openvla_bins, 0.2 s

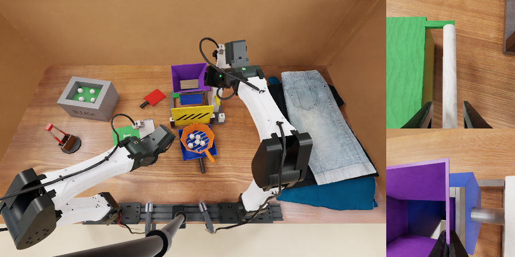R 51 -192 729, -48 -20 85, 87 1 49, 2. L -167 49 759, -17 -18 97, 97 -22 13, 26. Camera 805, 0 -46 -89

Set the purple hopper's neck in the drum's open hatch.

128 128 130 128 128 128 0 128 128 128 128 128 128 73
